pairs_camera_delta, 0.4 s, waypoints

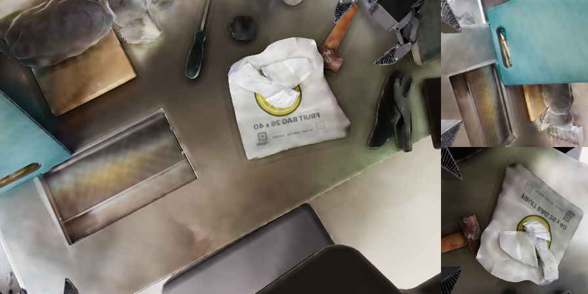R 258 -205 887, -34 37 86, -68 -73 5, 108. L -308 222 749, -15 -67 72, 98 -19 3, 108. Camera 944, 0 -17 -99

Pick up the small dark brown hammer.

R: position x=-13 y=-9 z=+9 rotation rx=+1.1 ry=+1.4 rz=-9.1
